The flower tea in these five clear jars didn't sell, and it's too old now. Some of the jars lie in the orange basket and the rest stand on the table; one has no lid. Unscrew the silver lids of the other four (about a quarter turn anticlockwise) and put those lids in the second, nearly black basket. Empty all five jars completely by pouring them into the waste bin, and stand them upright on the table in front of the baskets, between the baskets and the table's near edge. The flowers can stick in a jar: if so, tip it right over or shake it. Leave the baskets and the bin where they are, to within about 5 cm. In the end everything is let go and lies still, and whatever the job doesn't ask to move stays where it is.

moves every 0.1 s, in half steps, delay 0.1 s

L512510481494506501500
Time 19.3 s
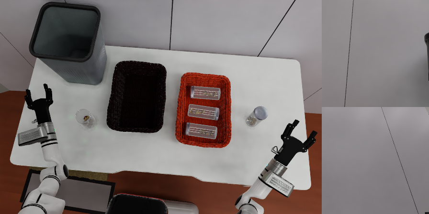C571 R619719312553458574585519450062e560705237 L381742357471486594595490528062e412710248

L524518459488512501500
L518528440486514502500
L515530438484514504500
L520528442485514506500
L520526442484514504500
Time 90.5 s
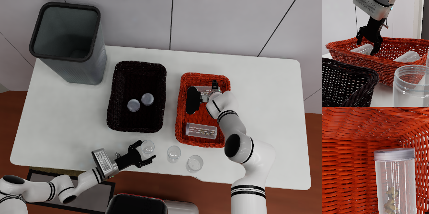C571 R555769364513586550505449586061e549663281 L490767302584526548549500413060e395698259

R504518498498502500494
R503514492498502500494
R501508494
R504504498
R504504500500502500477
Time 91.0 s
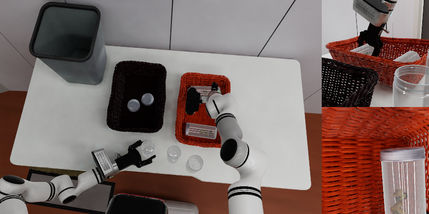C571 R555772363513586549506450586056e548668280 L490767302584526548549500413060e395698259

R504504498500502502477
R502504496498500502483
R504504496498500500484
R504504496500502500484
R498484496
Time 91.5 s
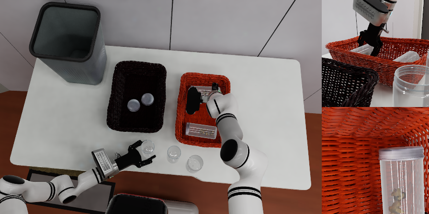C571 R556772364513586550507449586051e549668280 L490767302584526548549500413060e395698259

R492466497
R494448497499498508490
R495442494502500520490
R498436486503506526490
R492434481501506528490
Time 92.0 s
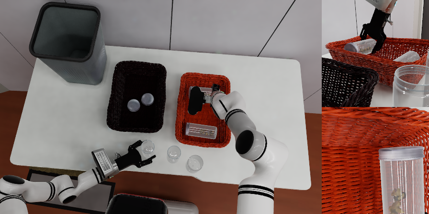C571 R553764358505588547512453587051e556654282 L490767302584526548549500413060e395698259

R478436482501504528490
R472446481501506526490
R460458480500506522490 L485492492
R452462483500504518490 L470486483
R442466486500502516490 L449480479498500498500
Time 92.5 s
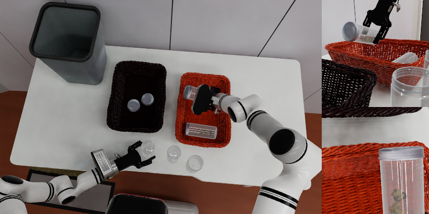C571 R545753351487588545527459587051e567641278 L488766300585525547549499413060e394697258

R440468488502504518490 L441476478
R440472486502502516490 L443466498491494489500
R440474486500502514490 L449456514483490478500
R436474489500502514490 L454450523485490475500
R436476487502502514490 L456450523485492475500
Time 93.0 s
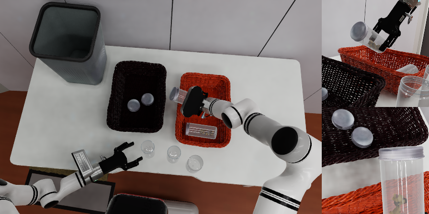C571 R528747344475587544537467587051e565634278 L476755299585518549552482416060e386691257

R434478487502502514490 L467448530485490473500
R432478487502500514490 L478450537485488475500
R432482485500502514490 L495454545483484474500
R432484485500502514490 L508456553483482474500
R430484485502500514490 L522462554483484474500
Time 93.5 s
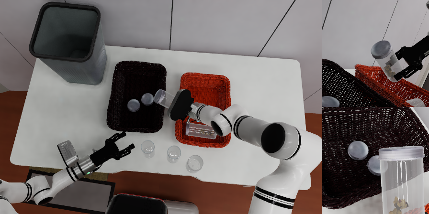C571 R513744338466584543545474586051e558630279 L472743309582505557554456428060e385689258

R434486485502502514490 L525468550483484476500
R457490495501500508490 L517480530490490485500
R461490496501498506490 L515484525491492487500
R461490496501500508490 L513484531490490485500
R459490494501500508490 L515484529490490485500
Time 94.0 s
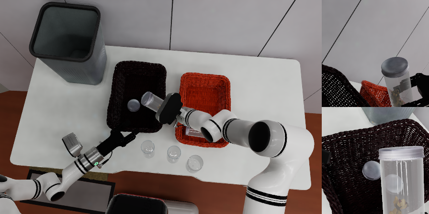C571 R501743334460581543548479585051e553628280 L476737319576499565552440439060e388691259

R468490497501500506490 L512488521491492489500
R472492499503500506490 L510490517493494491500
R476492501503500506490 L505492513495496492500
R480492500 L505492511495496494500
R480490502502500504490 L503494512495494494500e501508490
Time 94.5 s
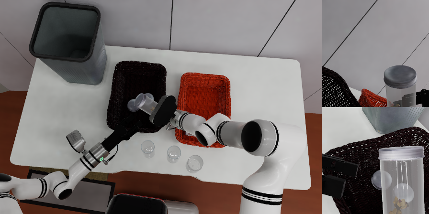C571 R496742332458580542550482584051e550628281 L478735323572497569550433446060e390693260

R478492500 L503492512497494492500e503510490
R480494500502498504490 L503496508495496492500
R482492502e506504501 L501498506
R490494505 L498498504
R497494506
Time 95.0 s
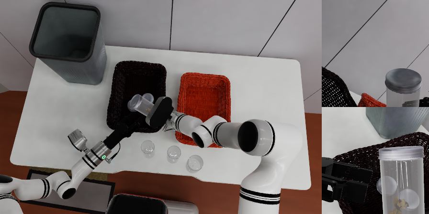C571 R493742331456579542550483585051e549629281 L479734325570496571548429448060e390694259

R499494508
R497492508
R497492508
R496494504
R498498502
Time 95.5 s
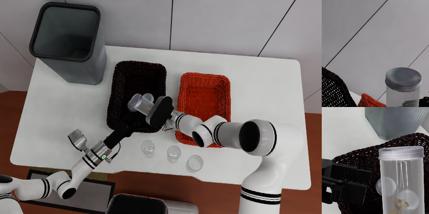C571 R493742332456579543550482585051e549629281 L479734325570496571548429448060e391694259

hold
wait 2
L516504516502498502500
L530508533504496502500
L542504536
L544502533
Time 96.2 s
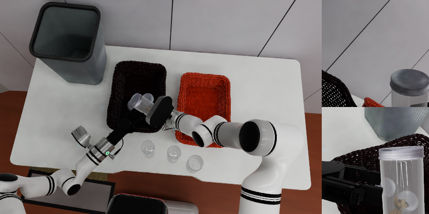C571 R493741332455578543550482585051e549629281 L483735331568495573550431448060e394696261

L535498528
L526498519
L515500510
L509500505
L504500502500500500473
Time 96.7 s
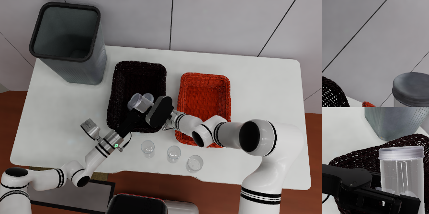C571 R493741332455578543550482585051e549629281 L488734335569495572550431448060e399697264

L502500500502500500473
L502502500500500500483
L502504500500500502484
L502504498500500502484
L500504498500500500484
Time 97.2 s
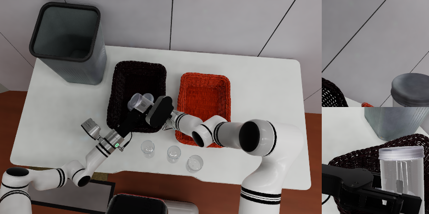C571 R493741332456578543550482585051e549629281 L489734335569494572550431447051e399698264

R500500500500500500514
R498498500500500500512
R498498500500500500509
hold
hold
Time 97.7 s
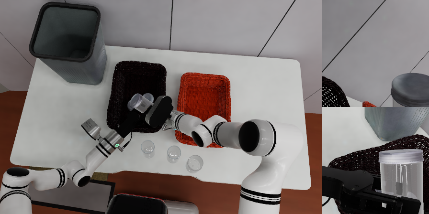C571 R493741332455578543550482585061e549628281 L489735335569495572550431448051e400698264

hold
hold
R517484488500502498500
R532468476
R534452476503508492500 L500500500525498527490
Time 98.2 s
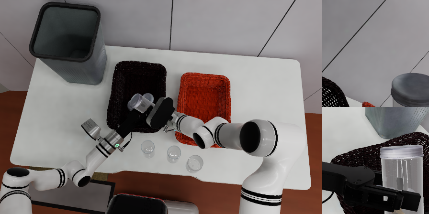C571 R495740330456579543551482584061e547625280 L489734335569495572550431447051e400698264

R534448478506514485500 L500500500550496553490
R496440482508514483500 L500498502555496558490
R477442488508514483500 L500500502552496557490
R473464493507504489500 L500500500530498531490
R477474496503504492500 L500500500525498525490
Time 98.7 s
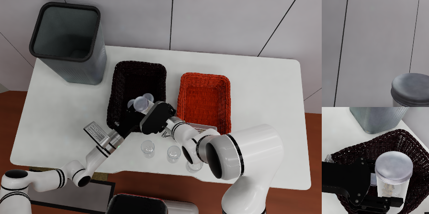C571 R497727325472581551557471577061e526608268 L489734335569495572571487431051e399698262

R481476496501508490500 L500500502532498535490
R472472497503504492500 L500502500528498531490
R479480496503504492500 L498500500523498524490e497506486
R486484500503504494500 L498500502520498522490e497506486
R488488499502502496500 L500502500518498522490
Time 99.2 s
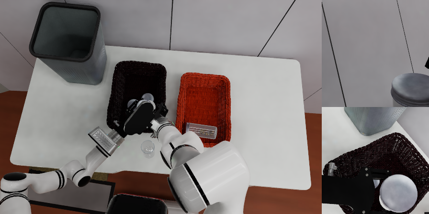C571 R492721324481582554560467572061e513604258 L489734335569495572571525434051e399699260

R490490499502502496500 L500500500518498518490
R490488499502502496500 L500498500518498518490
R490488499502502496500 L498500502518498518490
R490488501502504496500 L500500500516500518490
R492494499 L500500502511500511490
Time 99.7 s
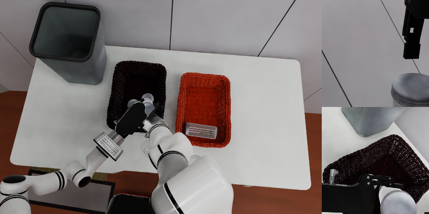C571 R490718323486582555561464570061e507603253 L489734335569495572565548441051e399700259

R496498500
hold
hold
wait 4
R499510506
R495520513
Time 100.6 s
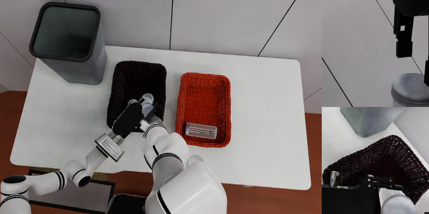C571 R489719324486582555561463570061e505604252 L489734335569495572564550442051e399700259

R496526515
R496526515
R497522512
R497518510
R497510506500500500476
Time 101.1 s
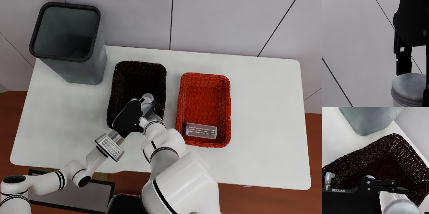C571 R489724327486582555561463570061e504609256 L489734335569495572564550442051e399700259

R498502502500500498476
R500500500500500500484
R500500500500500500484
R500500500500500500484
R500500500505462475490
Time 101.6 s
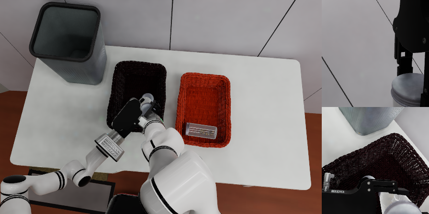C571 R488725328487582555561463570053e503610256 L489734336569495572565549442051e399700259

R500500500513422448490
R500500498514410440490
R500500500514412442490
R500500500514412442490
R500500500516412442490
